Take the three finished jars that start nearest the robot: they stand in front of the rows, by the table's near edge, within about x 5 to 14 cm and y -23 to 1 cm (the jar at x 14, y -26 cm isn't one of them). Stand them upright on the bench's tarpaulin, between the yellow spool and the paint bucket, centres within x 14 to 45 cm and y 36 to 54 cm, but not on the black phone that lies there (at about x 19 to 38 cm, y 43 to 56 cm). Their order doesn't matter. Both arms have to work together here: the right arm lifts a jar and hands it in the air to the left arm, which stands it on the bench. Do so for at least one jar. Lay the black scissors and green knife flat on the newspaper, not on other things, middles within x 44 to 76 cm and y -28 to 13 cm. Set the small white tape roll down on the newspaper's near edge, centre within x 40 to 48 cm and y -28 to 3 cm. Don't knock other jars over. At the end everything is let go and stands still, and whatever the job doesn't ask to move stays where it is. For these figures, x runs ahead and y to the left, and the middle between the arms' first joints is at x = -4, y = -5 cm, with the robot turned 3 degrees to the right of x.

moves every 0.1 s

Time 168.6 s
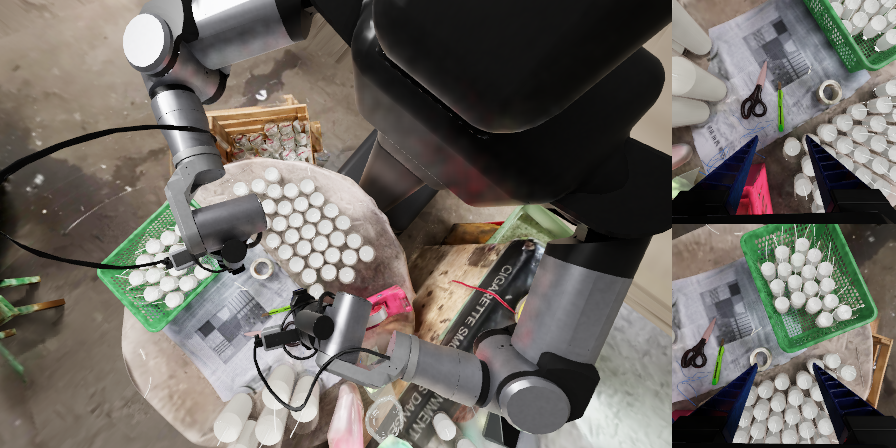C585 R430672250460590481459501591082e439598323 L474679208454588489475500597070e567602205

done
